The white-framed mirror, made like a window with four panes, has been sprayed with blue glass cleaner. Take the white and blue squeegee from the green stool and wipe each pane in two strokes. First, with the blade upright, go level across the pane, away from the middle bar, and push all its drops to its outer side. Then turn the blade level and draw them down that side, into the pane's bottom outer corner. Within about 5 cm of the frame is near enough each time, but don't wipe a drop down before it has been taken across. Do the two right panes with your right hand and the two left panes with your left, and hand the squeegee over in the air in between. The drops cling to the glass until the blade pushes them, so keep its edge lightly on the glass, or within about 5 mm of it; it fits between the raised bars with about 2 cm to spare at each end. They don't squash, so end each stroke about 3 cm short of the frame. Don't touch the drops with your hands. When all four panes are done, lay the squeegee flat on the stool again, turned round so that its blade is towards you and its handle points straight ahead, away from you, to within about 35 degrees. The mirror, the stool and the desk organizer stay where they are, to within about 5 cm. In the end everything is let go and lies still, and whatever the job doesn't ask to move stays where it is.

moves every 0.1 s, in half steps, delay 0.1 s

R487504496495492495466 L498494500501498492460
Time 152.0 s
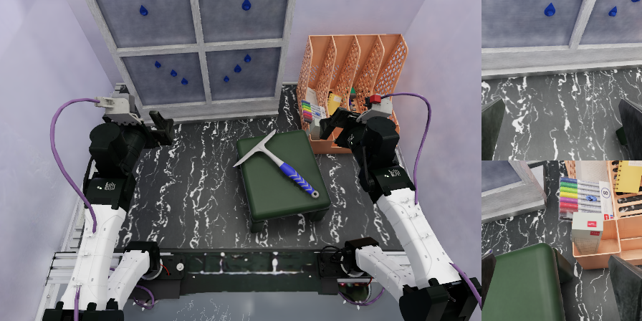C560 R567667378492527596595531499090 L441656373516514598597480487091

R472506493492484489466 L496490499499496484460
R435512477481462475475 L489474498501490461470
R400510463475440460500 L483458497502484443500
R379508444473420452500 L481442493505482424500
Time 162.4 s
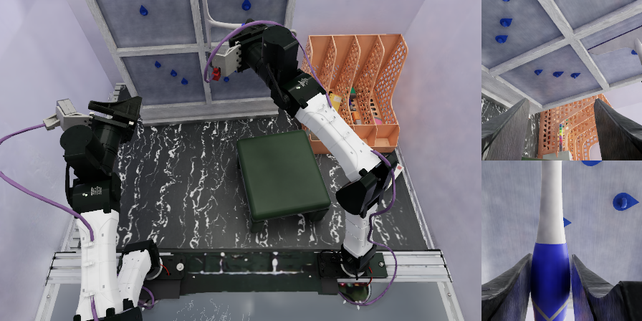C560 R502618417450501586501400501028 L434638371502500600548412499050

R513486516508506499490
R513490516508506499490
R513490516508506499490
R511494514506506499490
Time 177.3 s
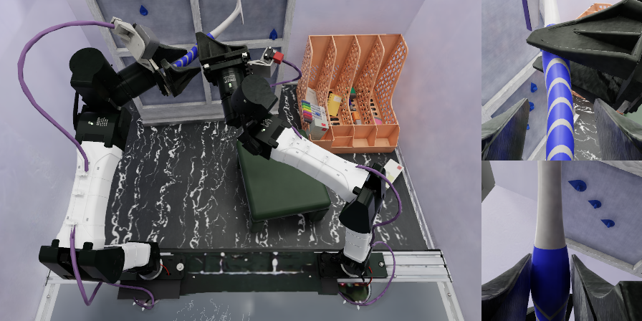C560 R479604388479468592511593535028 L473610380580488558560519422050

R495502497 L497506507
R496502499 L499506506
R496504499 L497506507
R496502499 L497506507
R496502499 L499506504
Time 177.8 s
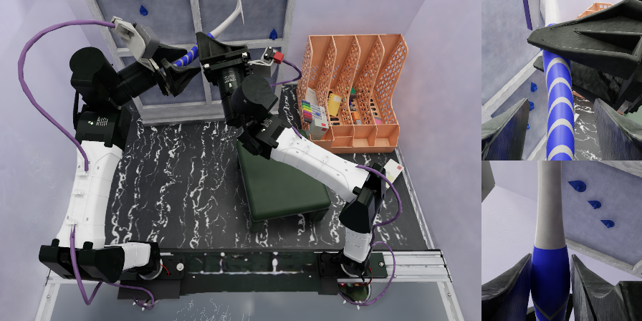C560 R479604388479468592511593534028 L473610380580488558560519422050

R495502497 L499504504
R495502497 L498504502
R495502497
R495502497
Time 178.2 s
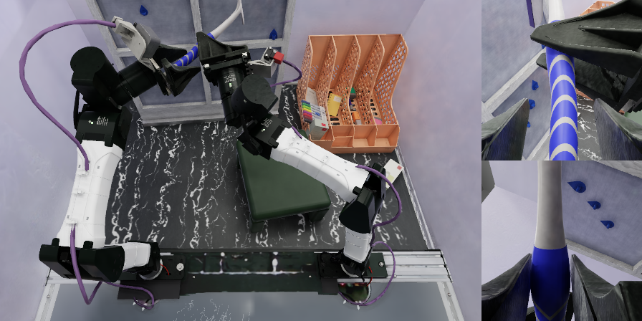C560 R479604388479468593511593534028 L473611381580489559560518422050

R496502499
R496502499
R496502499
R496502499
R496502499
R496502499
R496502499
R496502499
R496502499
R498502498
R496502499
hold
R496502499
R498502498
hold
L500500500500500500460
L500500500500500500460
L500500500500500500461
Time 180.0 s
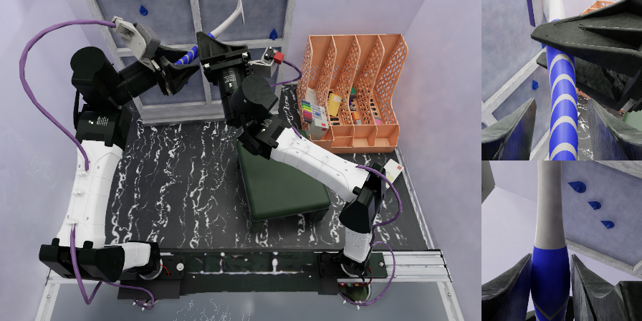C560 R479604388479468593511593534028 L473611380580489559560518422029

R496504499 L498500502502498500482
R496504499 L498500502502498500482
R496504499 L498500502502498500482
R496504499
R496504499
R498504500
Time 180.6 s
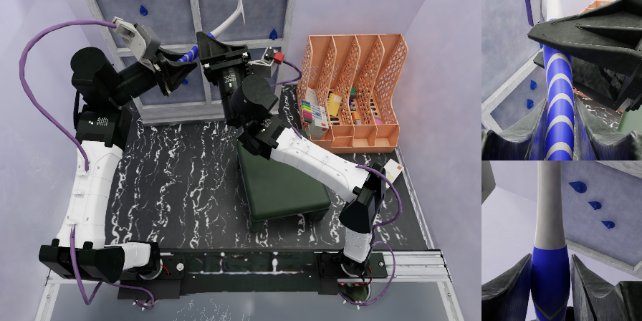C560 R479604388479468592511593535028 L473611380580489559560518422018

R498502500 L499498504
hold
L499498504
L499498504
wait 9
R498502498500500500525
R498504498500498500525
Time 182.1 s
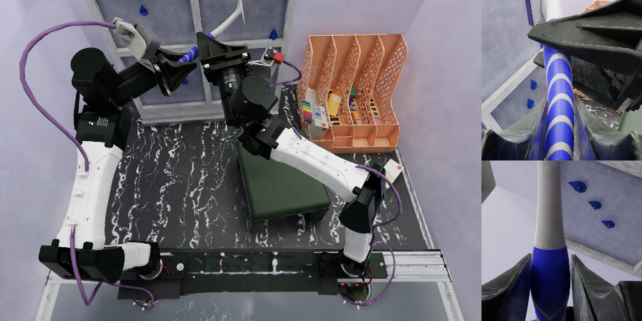C560 R479604388479468592511593535028 L473611380580489559560518422018

R505498495500500502523
R525496506499508504500 L501498494
R550496506499516506500 L503494483
R562494495499518508500 L503494483
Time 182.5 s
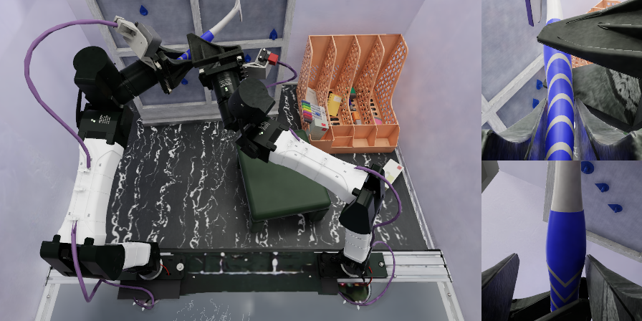C560 R475604385473467591510593536052 L472612383579489561562518424018

R583504453500516512500 L503494483
R601506417501514516500 L503494483
R597554453492498510500 L477516494477490498490
R589588507485486505500 L450538507455476498490
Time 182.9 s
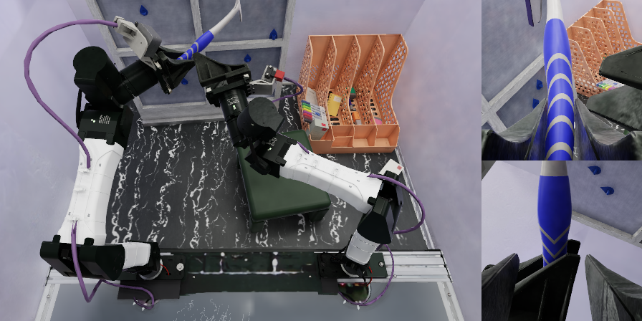C560 R479610374469469590509593535052 L472612383579489561562518424018

R584622564476486500500 L441544508445468497490
R579654594469490495500 L435540509445464497490
R572666587462492494500 L441544510449466499490
R577658572459494499500 L443552512449466499490
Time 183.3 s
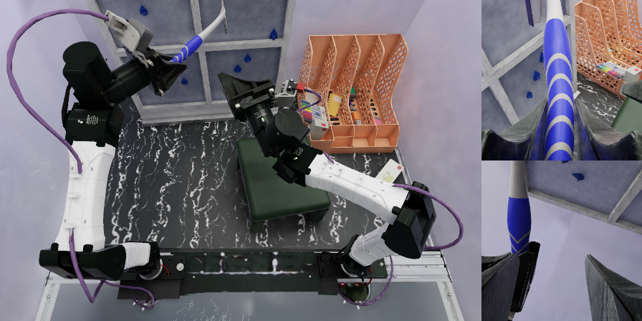C560 R491631379457481588508597525052 L465615381570502572572504430018

R590642559457494508500 L441552522456466502490
R599634554454494514500 L438546527463466507490
R584598542462498515500 L440528541477476506490
R565566533472502513500 L444512550489488506490
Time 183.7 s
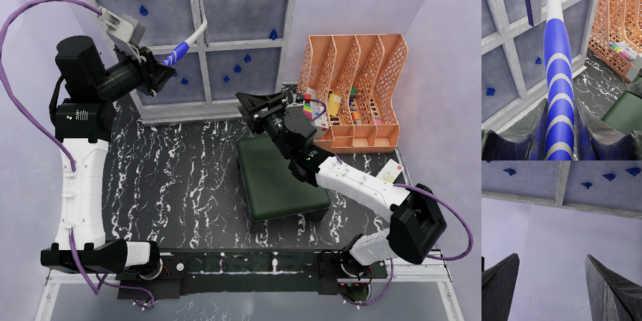C560 R500651384451498587507600506052 L458619383560515579580495440018

R543528523486508511500 L452506553495494505490
R534506520495512507500 L464502547
R537498524499516504500 L484500525
R540496530500520502500 L497496509
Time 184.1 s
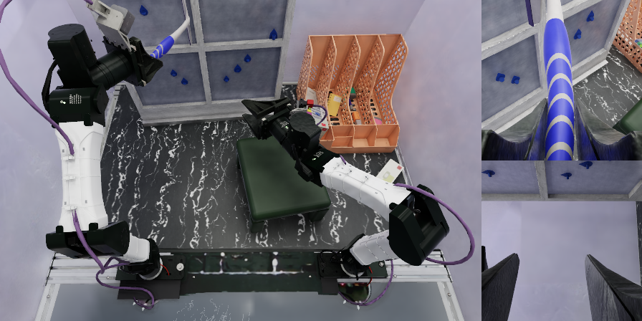C560 R502657384446505584503600496052 L449621391553520583585494447018

R542496531500520502500 L504494499502506500490
R544496531502522502500 L506492499504506499490
R539496528502520500500 L504492499
R532498523502518500500 L504492499
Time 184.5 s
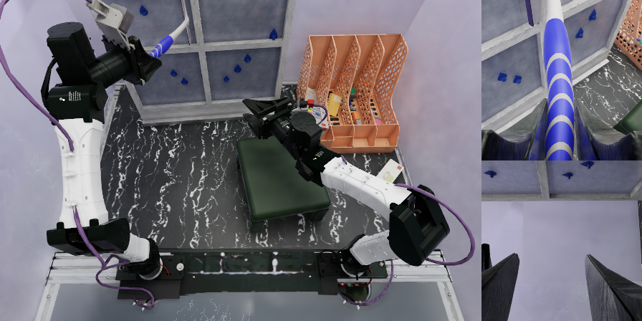C560 R503657385446504584502600496052 L449621391553520582584494447018

R521498517502512500500 L504492499
R512500510500508500500 L502492502
R505500505 L500492502
L499492504
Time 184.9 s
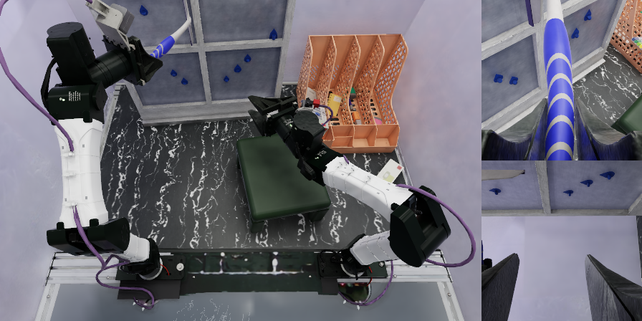C560 R507657387452504588501600496052 L449621391555520581583494445018

L499494504
L499494504
R496500499 L498498502
R496500499
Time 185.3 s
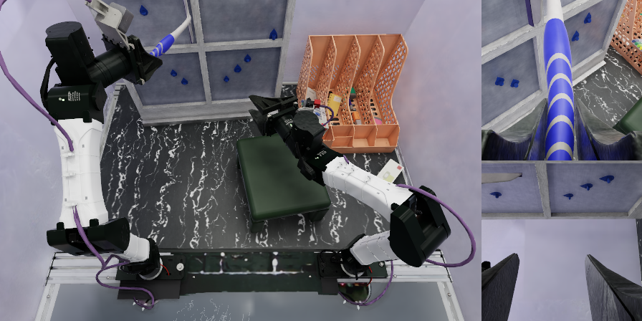C560 R507657387453504588501600496052 L449620391555518581583495444018

R496500499 L498502502
R496500499 L498504502
R496500499 L498504502
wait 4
L493502507498502500490
L485502517498506500490
L478502526498506500490
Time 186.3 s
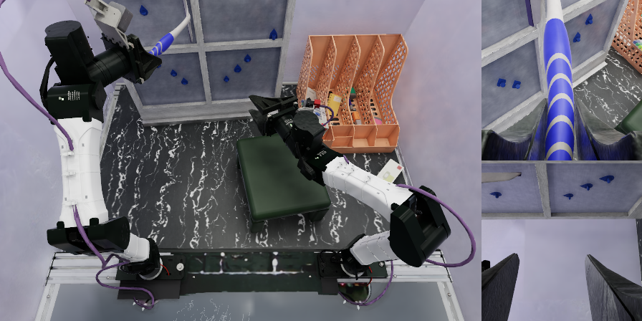C560 R507657387453504588501600496052 L449620392555518581583495444018

L475506529496506501490
L487510520494504499490
L496506511
L495508495496500499490
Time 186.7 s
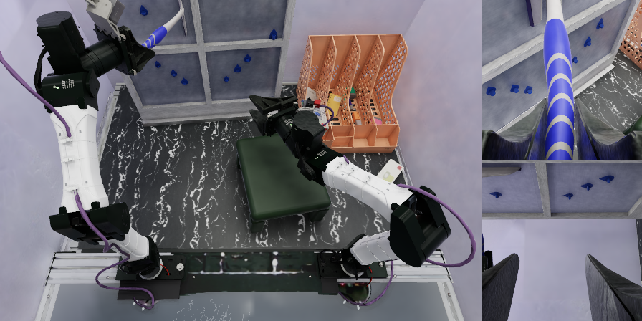C560 R507657387453504588501600496052 L444619397557518581582496443018

L488508488496496499490
L466510482496492501490
L449510476496488501490
L432510473496482501490
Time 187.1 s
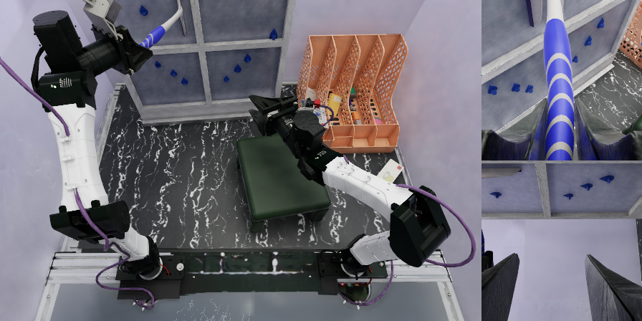C560 R507657387453504588501600496052 L442619397556518581583495444018

L426510470496480501490
L428510470496480501490
L428512472496480499490
L430512472496480499490
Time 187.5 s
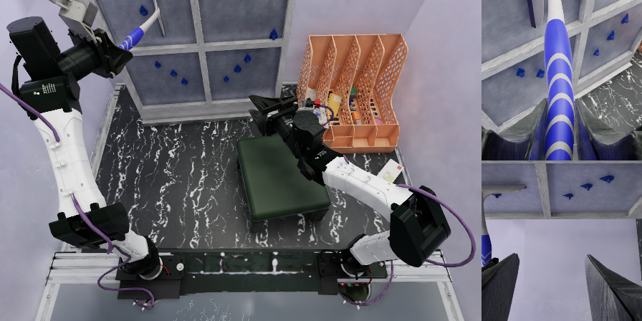C560 R507657387453504588501600496052 L430619395548517586588496452018

L432514471494480499490
L440510472496482499490
L447510473496484499490
L461510476496488499490
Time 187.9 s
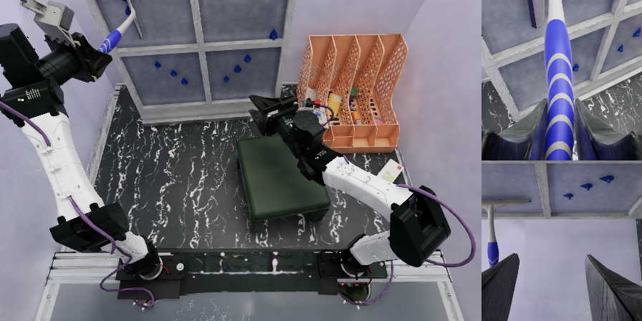C560 R507657387453504588501600496052 L418619393539517591592496462018

L474510480496490499490
L493510483495496497490
L504510485495498497490
L512506461495500495490
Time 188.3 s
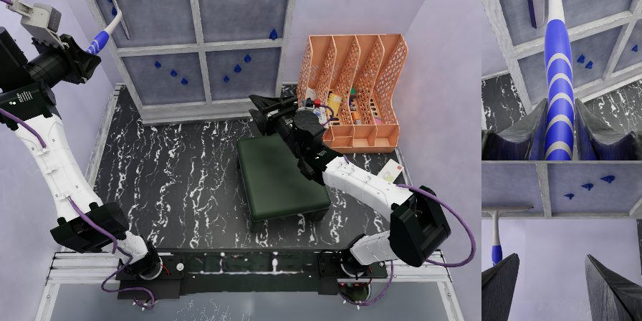C560 R507656387453504588501600496052 L412619391534517592594497466018

L515502436497500492490
L540484426498494468490
L564462426503490445490
L585448442506492428490
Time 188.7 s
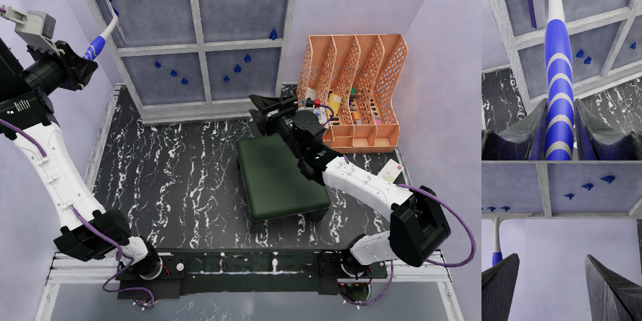C560 R507656387453504588501600496052 L414618384532515594595489470018

L582438459511492421490
L570442480512494415490
L556448492513494410490
L547446500516496406490
